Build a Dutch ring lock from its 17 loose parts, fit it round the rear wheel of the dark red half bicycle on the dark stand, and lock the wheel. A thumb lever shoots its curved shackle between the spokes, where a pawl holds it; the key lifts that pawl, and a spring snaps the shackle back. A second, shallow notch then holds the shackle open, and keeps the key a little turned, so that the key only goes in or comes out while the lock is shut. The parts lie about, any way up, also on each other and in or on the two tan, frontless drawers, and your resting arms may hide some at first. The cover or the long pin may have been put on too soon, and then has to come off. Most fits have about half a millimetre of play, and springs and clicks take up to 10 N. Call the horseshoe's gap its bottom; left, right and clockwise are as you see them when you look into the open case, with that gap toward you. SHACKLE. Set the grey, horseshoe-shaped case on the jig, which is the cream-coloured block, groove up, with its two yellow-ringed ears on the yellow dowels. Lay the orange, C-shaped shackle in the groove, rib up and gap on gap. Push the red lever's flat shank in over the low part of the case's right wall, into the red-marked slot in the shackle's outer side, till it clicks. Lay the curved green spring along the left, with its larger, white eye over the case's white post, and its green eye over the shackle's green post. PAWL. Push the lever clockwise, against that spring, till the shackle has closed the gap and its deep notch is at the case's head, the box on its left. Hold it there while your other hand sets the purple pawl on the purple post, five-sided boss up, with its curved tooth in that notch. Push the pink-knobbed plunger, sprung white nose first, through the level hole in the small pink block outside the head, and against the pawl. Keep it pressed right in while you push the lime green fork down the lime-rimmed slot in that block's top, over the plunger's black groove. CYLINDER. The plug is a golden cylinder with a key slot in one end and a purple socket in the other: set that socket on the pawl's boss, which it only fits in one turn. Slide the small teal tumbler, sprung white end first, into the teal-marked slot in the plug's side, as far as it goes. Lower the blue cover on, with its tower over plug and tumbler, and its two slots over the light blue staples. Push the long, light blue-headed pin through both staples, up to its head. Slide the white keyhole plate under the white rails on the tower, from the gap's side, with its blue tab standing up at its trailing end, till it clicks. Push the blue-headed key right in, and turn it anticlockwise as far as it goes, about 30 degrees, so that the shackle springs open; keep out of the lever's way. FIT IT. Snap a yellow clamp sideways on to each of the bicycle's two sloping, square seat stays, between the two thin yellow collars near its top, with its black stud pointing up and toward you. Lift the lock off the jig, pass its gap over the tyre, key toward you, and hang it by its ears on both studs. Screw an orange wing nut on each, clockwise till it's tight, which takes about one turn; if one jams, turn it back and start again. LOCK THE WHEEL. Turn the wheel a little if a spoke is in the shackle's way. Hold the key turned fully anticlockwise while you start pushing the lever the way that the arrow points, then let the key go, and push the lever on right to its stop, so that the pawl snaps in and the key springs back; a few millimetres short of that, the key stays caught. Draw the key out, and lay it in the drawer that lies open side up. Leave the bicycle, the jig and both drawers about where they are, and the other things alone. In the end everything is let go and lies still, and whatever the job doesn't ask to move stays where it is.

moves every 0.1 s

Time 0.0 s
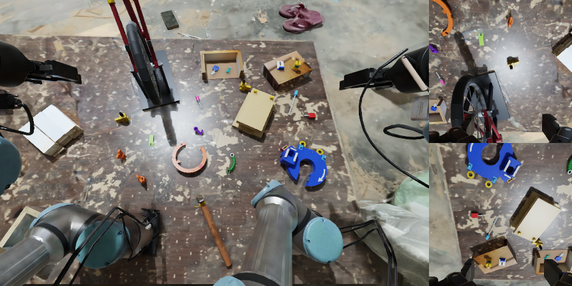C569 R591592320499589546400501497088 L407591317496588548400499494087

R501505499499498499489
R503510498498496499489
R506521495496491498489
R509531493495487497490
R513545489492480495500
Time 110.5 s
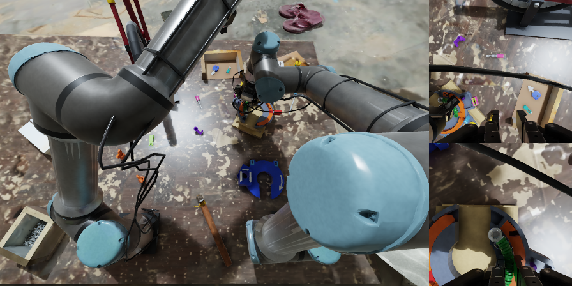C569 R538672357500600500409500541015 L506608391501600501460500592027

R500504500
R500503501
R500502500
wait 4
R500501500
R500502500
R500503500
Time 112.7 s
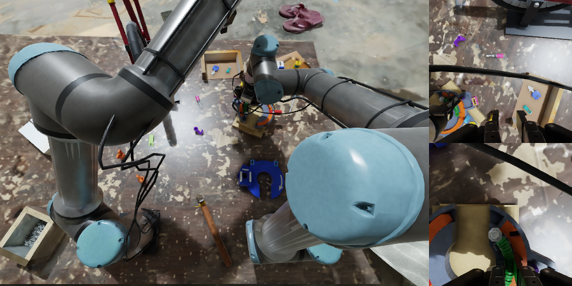C569 R538674357500600501409500541015 L506608391501600501460500592027

R500500500500501500512
R500500500500501500512
hold
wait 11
R500493500
R500486500
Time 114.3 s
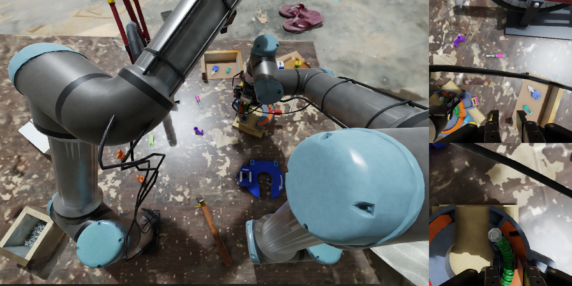C569 R538674357500600501409500542027 L506608391501600501460500592027

R499478499500499500500
R498471499500498500500
R494472497502495500520
R491474495503493499520
R483483491505488499520
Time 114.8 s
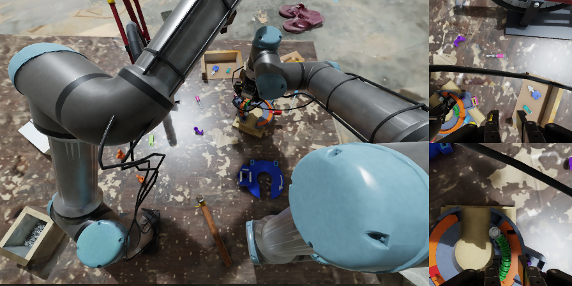C569 R537667356500600502408500539034 L506608391501600501460500592027

R476490488507483498519
R465499482510476497505
R456505477513470497500
R445509472517463496500
R437512467520458496500
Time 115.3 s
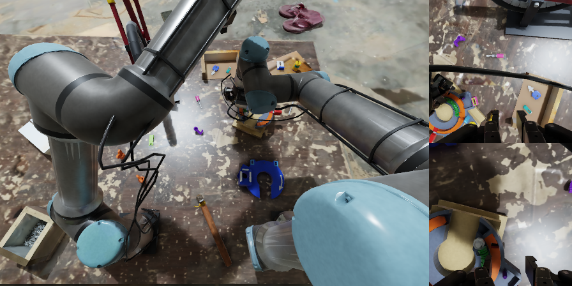C569 R526666351501599514401499514047 L506608391501600501460500592027

R430514464522454495500
R426515462523451495500
R424515460523450494500
R424515460523449494500
R428515461522452495500
